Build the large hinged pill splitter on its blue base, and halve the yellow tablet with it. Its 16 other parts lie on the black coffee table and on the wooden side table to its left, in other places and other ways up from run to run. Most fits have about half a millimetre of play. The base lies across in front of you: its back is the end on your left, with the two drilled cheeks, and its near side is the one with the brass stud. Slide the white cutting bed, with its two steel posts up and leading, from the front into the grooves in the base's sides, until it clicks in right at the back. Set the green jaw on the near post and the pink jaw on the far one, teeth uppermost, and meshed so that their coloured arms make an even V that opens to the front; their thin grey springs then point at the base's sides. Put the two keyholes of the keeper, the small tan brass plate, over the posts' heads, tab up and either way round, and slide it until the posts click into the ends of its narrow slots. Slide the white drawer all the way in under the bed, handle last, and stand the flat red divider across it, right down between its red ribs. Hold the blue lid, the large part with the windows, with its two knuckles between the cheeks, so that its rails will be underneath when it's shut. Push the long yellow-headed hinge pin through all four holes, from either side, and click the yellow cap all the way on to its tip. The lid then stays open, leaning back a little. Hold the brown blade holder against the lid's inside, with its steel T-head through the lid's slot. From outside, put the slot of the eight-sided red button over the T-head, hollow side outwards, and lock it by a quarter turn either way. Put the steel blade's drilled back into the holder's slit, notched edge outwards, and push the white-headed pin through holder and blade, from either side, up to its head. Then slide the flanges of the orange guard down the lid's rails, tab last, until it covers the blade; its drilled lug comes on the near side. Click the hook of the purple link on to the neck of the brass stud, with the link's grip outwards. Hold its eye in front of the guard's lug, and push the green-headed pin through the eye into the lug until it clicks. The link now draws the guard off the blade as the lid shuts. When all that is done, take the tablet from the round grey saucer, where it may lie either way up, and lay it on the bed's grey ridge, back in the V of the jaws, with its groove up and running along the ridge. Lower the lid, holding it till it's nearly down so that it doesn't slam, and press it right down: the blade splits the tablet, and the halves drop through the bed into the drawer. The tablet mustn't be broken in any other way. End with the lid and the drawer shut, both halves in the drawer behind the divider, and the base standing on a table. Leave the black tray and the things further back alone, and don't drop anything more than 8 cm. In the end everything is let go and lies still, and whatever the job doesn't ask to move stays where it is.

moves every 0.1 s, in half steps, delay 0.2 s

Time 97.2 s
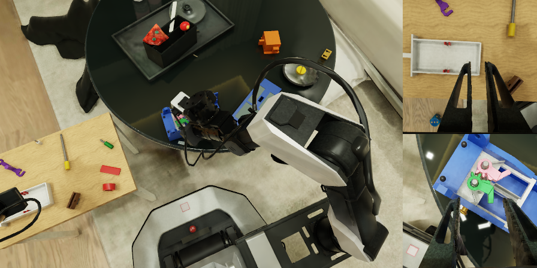C570 R490666319448575541563501578039 L389650267474582552590500544015

R499490502
R499492502
R499496502
R499496502
hold
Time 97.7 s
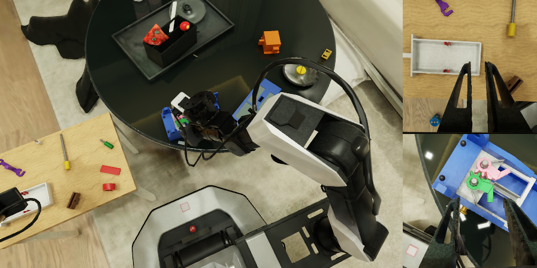C570 R490666319448575542563501577039 L389650267474582552590500544015

hold
hold
hold
hold
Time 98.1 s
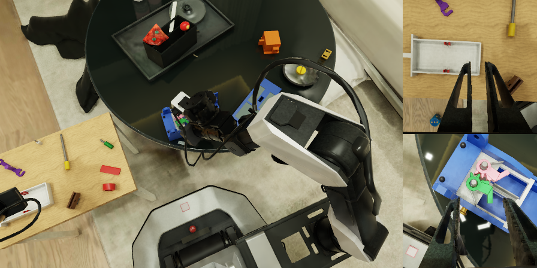C570 R490666319448574542563500577039 L389650267474582552590500544015

R513492530502510501500
R527482558504518502500
R551482593504532502500
R571486612502540501500
R584490616502542501500
R589488614504542502500
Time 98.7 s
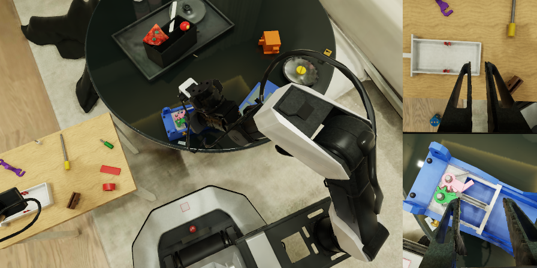C570 R499662334456573553577500564039 L389650267474582552590500544015

R599494607503542499500
R604496605503544499500
R613498600504544502500
R617502596504542502500
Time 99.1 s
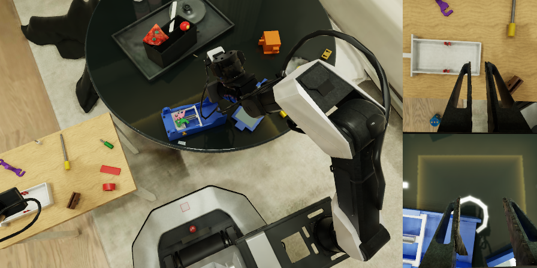C570 R515660352471571564591499542039 L389650267474582552590500544015

R626506586503542499500
R628510581503542499500
R632514572503542499500
R635518566503542499500
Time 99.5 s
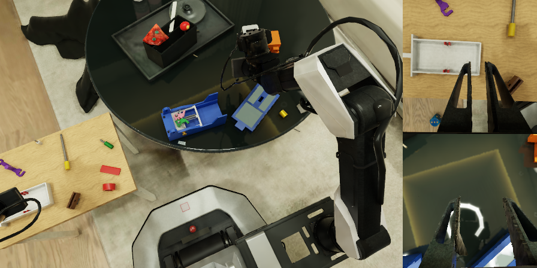C570 R538659370491569572599499514039 L389650267474582552590500544015

R639524557502542501500
R640526549502542501500
R644530540503542499500
R644530535504540500500
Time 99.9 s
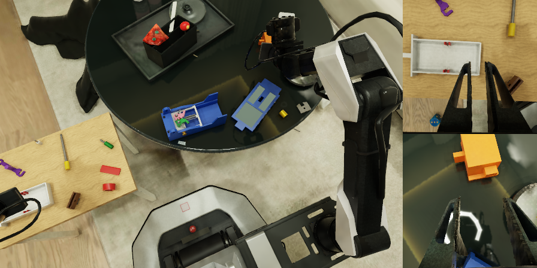C570 R564662382512567573599499484039 L389650267474582552590500544015

R646536525504538500500
R648540517504540500500
R640546510503538499500
R633550506501534498500
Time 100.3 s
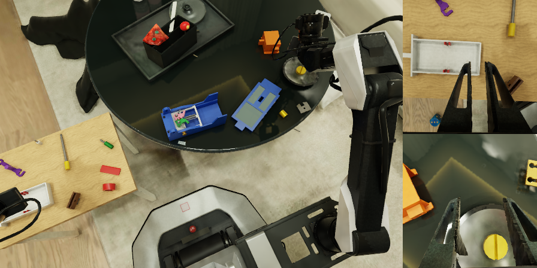C570 R592667388533564569590500457039 L389650267474582552590500544015

R587546510498520499500
R544542513497506501500
R512526512
R500512504
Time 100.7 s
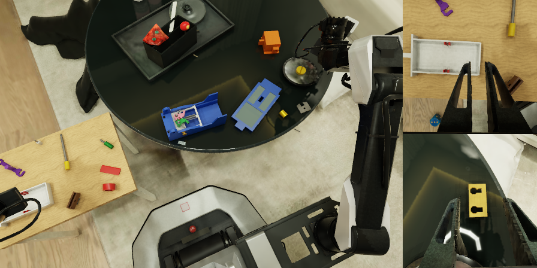C570 R614674390546563562580500440039 L389650267474582552590500544015

R499504502
hold
hold
R504512511
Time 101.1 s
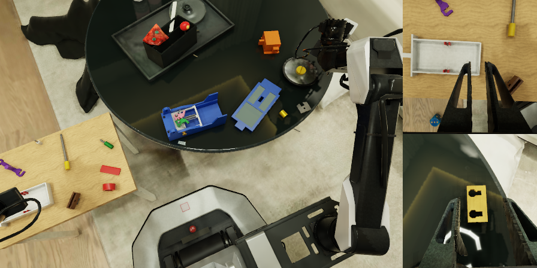C570 R615676391546564562580500440039 L389650267474582552590500544015

R510520517
R510526517
R508522506
R507518505498498499500
R506514507
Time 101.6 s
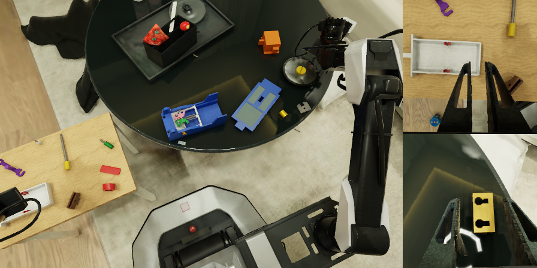C570 R615679394545564563581500441039 L389650267474582552590500544015

R507514510
R509516510
R508518508
R508516508
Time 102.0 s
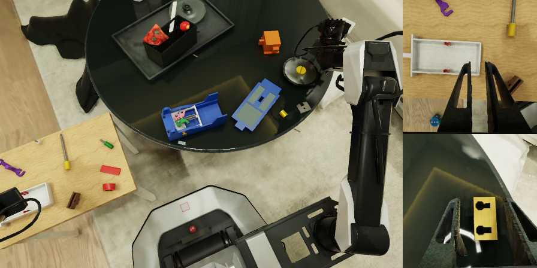C570 R616680396545563563581500442039 L389650267474582552590500544015

R505512504
R504508502
R503504499
hold
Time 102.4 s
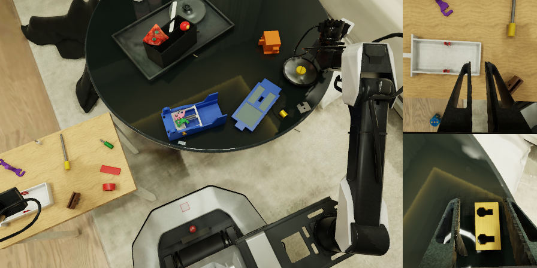C570 R617682397545563563581500442039 L389650267474582552590500544015

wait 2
R501502498498500499470
R500502500498500499470
R500500500500500500483
R500500500500500500488
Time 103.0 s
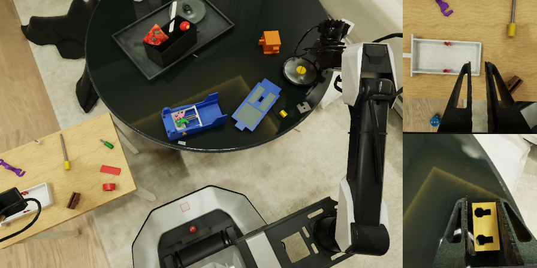C570 R617683397545564563581500442024 L389650267474582552590500544015

R500500500500500500488
R501502498500500500488
hold
hold
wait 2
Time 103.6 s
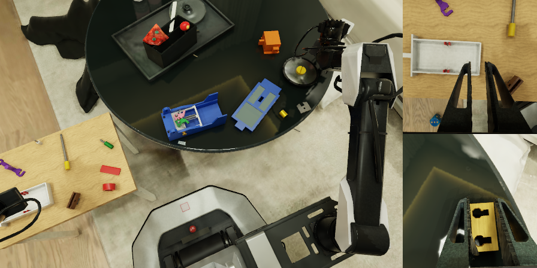C570 R617683397545564563581500442022 L389650267474582552590500544015

R501482503 L512496527511498490521
R501464503 L521492555522494479521
R467454511503486499490 L537484593536492463512
R433444523506474501490 L553478613543492451500
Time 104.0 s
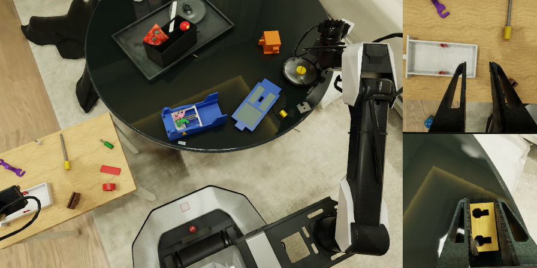C570 R617683396545565562581499442022 L390649270477580555589494546029

R395444530508460501490 L561474614541496446500
R367450533508448501490 L567474611539498443500
R360456525511444500490 L574470600533502440500
R360456519512444499490 L581470593529508439500
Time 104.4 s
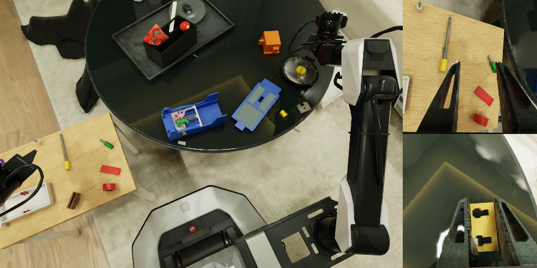C570 R600674401527564572594500465022 L402643294503562578571443542035

R360456510512444499490 L586468582523514438500
R358454505514444498490 L592472574518518436500
R358452494517444497490 L597472558511524437500
R358452485516444498490 L602476547506530437500
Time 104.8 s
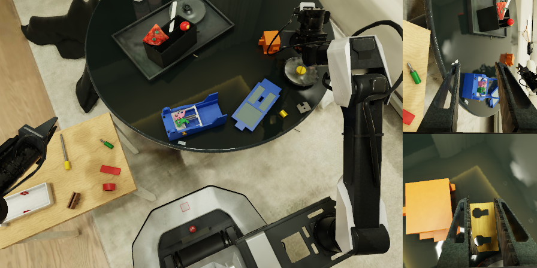C570 R577668403500559581600500500022 L417637309530542586542414528035

R360452475519444497490 L604478533500534441500
R362450471521444496490 L605484520495538443500
R365450460523444497490 L605490505486544448500
R365450453524444500490 L605494494484548453500
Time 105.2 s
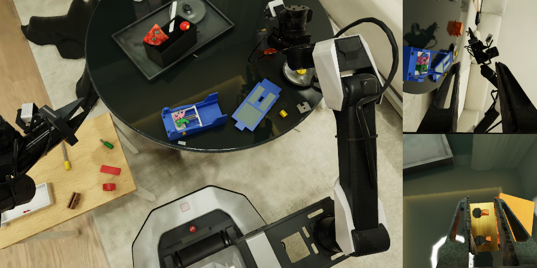C570 R549661400468550580592495540022 L437631317562519576502402522035

R370450442525446498490 L602500482478550460500
R373450437527446499490 L599508474478552466500
R378450426529444500490 L571510488485532480500
R384450420530446500490 L547512503496512494500
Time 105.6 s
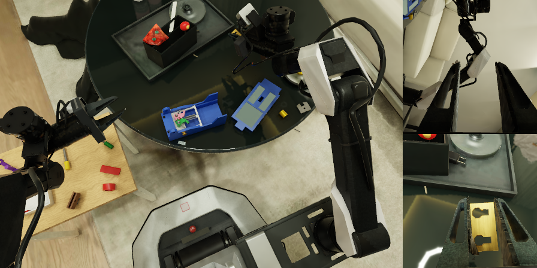C570 R524653390438539568569484571022 L458629314587502549480411540035

R390452412531446503490 L523504503
R394452405533446504490 L508498501
R401454397535446505490 L501496503
R406454391536446507490 L499496502
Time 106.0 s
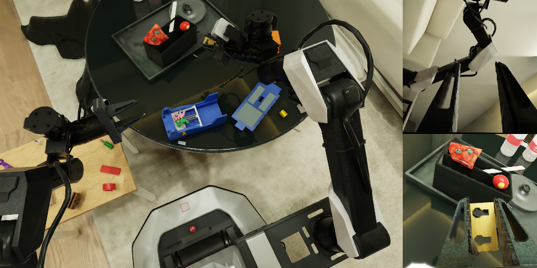C570 R499643372413525543533464587022 L466631313592499539479414547035

R418458385537446510490
R425460379537446510490
R433464374538446513490
R440462368539446515490
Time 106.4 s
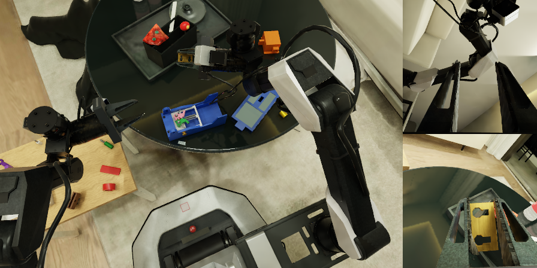C570 R484637352402514515505445583022 L466631313592499539479414547035

R451466364540446518490
R459468361540444518490
R473476388532456516490
R483482414522466514490
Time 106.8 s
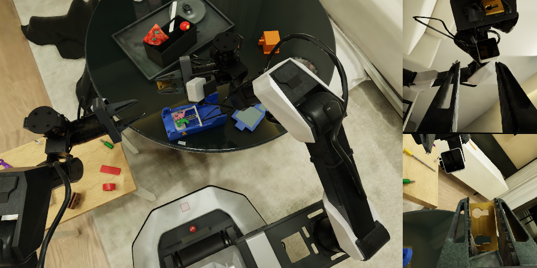C570 R473631326402504479483423562022 L466631313592499539479414547035

R492490455514482508490
R496494485505496504490
R499494497
R499496497
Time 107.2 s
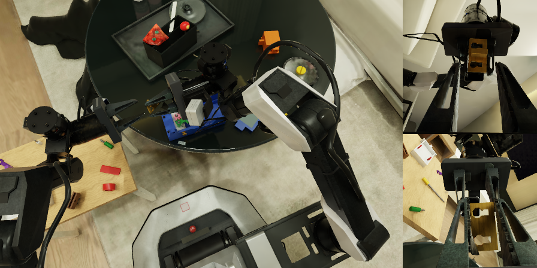C570 R470628312408501460478414546022 L466631313592499539479414547035

hold
hold
L511498505503498499500
L520496509
L524496506504500500500
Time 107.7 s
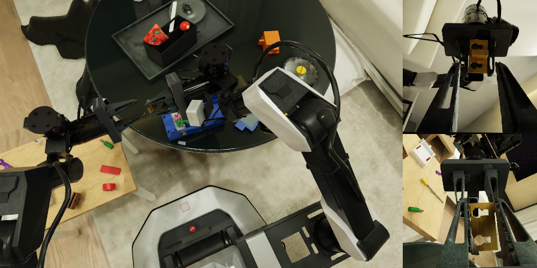C570 R470628312408501460479414546022 L466631314592499540479414546035

L519500502
L514504504503500499500
L513502506
L517502505503500499500
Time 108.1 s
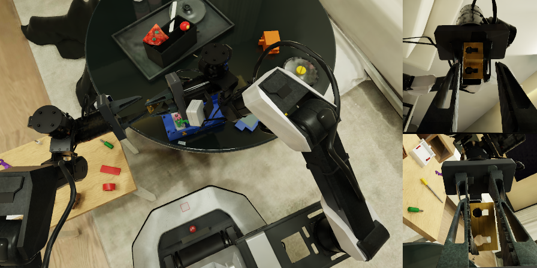C570 R470628312408501460479414546022 L469629315591497541478413544035

L518502504
L518502504503498499500
L512504503
L507504499
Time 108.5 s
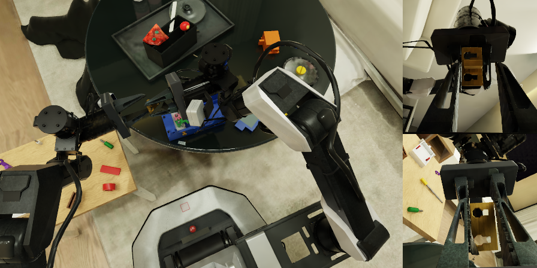C570 R470628312408501460479414546022 L472629316591495542477412541035

L503506499
L500504500
L500504500
L500506500
L500504500
L500502500498502499472
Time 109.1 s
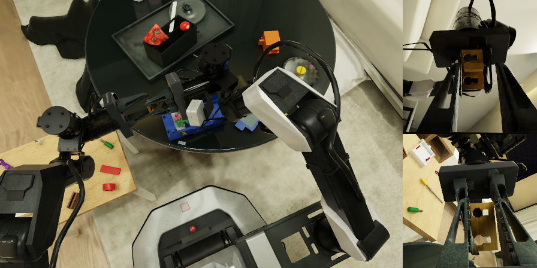C570 R470628312408501460479414546022 L473629317591495542476412541035

L500500500498502499472
L500500500500500500484
L500498500502500501490
L500498500500500500490
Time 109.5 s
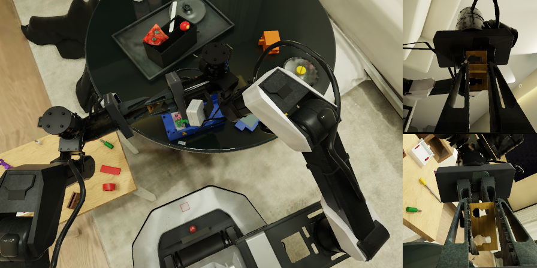C570 R470627312408500460480413545022 L473629316591495541476412542018

L500498500500500500490
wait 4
R500502500499500497514
R500500500498500499508
hold
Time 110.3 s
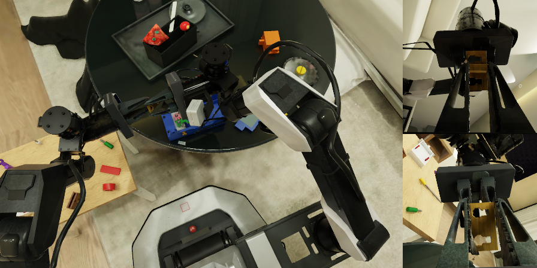C570 R470628312408501460479414546023 L473630316591495541476413542018

hold
hold
hold
hold
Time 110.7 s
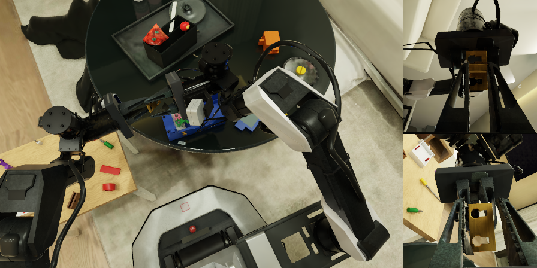C570 R470627312408500460479414546030 L473630316591495541476413542018

R516500509
R526500516502500501500
R530500520
R524498515
R518498508
R517498505
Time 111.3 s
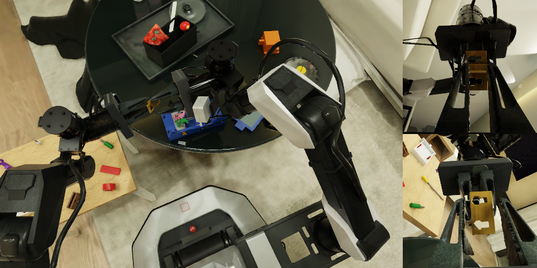C570 R474628314408501460479414546030 L473630316591495541476413542018

R516498507
R516496507
R516496507502502501500
R516496507
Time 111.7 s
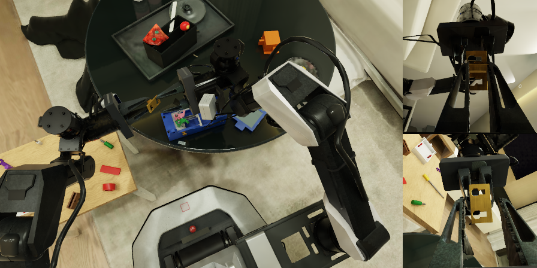C570 R477628315408501460479414546030 L473630316591495541476413542018

R511498505
R505498502
hold
hold
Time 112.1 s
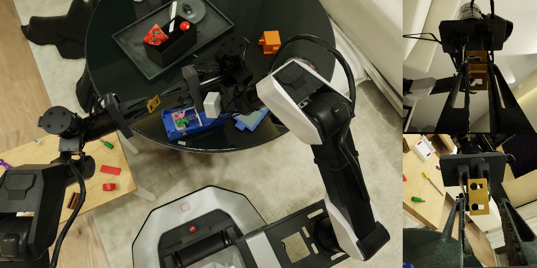C570 R479628316408501461480414546030 L473630316591495541476413542018

hold
R504482515490510493500 L514504528504486506490
R504464530477522488500 L526506555508474512490
R516446547464538482500 L548524574508464532490
R527440553458546477500 L558540587511454549490
R540448553453550477500 L560552568505458557490
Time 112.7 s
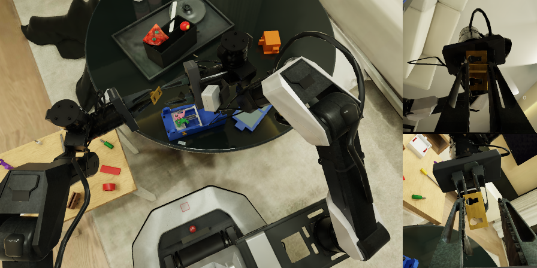C570 R480624321404503471480421558030 L475632325583501555478408534018

R546454549452550479500 L556554551505466563490
R556476542452550479500 L544562528499474567490
R562488538454552480500 L536568512495478570490
R571502532456554481500 L527562494494486574490
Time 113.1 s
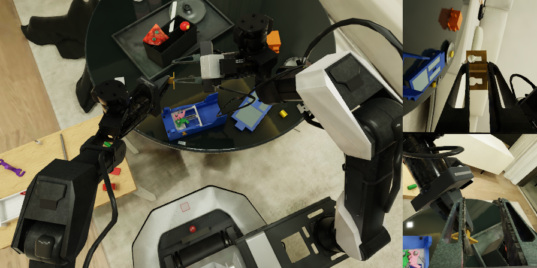C570 R487617332401515503495450586030 L483641339556528578512404525018

R577512528456554481500 L524558485493492576490
R584528522456556481500 L516548474491496575490
R590536518458558481500 L513546466488500576490
R595550507460558482500 L509538460485504574490
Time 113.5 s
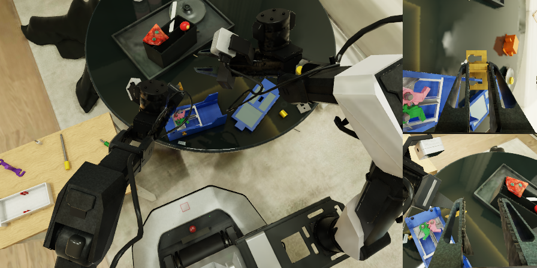C570 R502620339412536532526479594030 L486653338523553582558425532018

R602556502460558482500 L506532457485506574490
R609566491462560481500 L501526452485508574490
R612570489466560478500 L502524451483510573490
R613574478466558478500 L504528467489506545490
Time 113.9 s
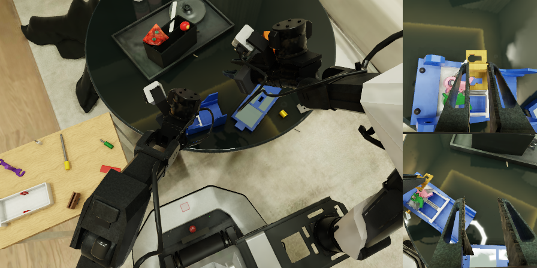C570 R521630341437558551563499578030 L485660331490564576589472535018

R613576471469558477500 L507534484495504517490
R589566472476544481500 L501524494498500505490
R563558476482530486500 L496512498
R532532488491514491500 L498506499
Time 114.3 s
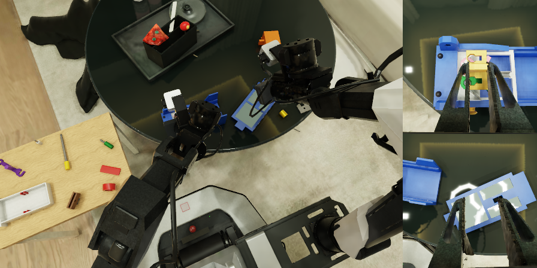C570 R543645337470578556589502546030 L486664325476564573595499532018

R511514494497504497500
R503504499
hold
hold
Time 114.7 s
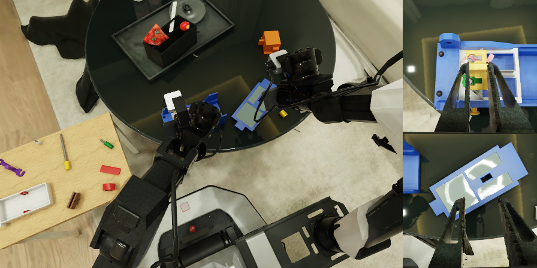C570 R549650334479582554593500537030 L486666325475564573595500532018

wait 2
L497504497
L493508495499496502490
L495506496
hold
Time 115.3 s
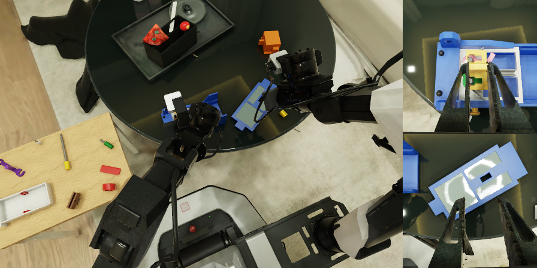C570 R549650334479582554593499537030 L485667324474564572594501533018

hold
hold
hold
L499500502501504498490
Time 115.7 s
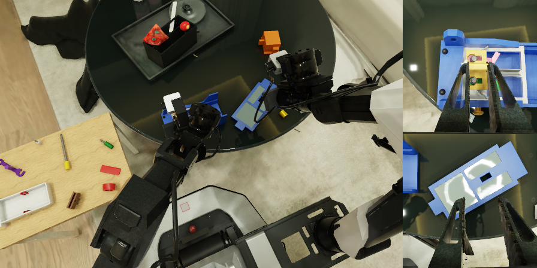C570 R549650334479582554593499537030 L485667324473564572594501534018

L498502505502506495490
L497510501
L496510500498502499490
L498510499
L497508501
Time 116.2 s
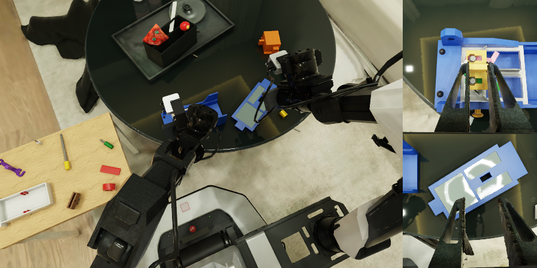C570 R549650334479582554593499537030 L485668325476564573595499533018

L497504501
L498504499
L498504499
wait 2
L502504501
L505508498
L501508498
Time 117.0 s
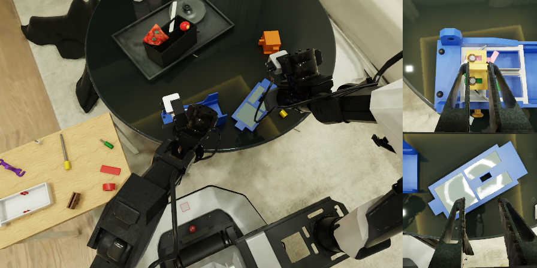C570 R550650334479582554593499537030 L485668325476564573595499532018

L496504498
L492498499
L488498497
L485500495
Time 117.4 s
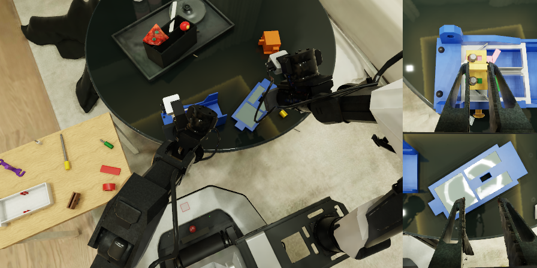C570 R550650334479582554593499537030 L485670325476564573595499532018

L485500495
L488502497
L495502498
L495500498
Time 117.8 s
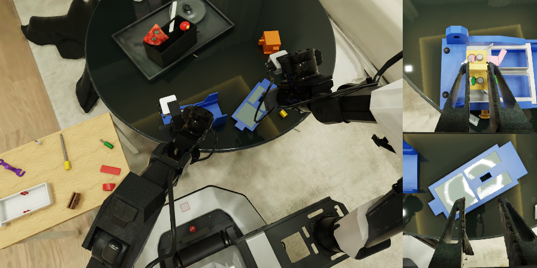C570 R550650334479582554593499537030 L483670324477565573595498531018

L495500498
L495502498
L495502498
L495500498
L495500498
L496502498
L496502500
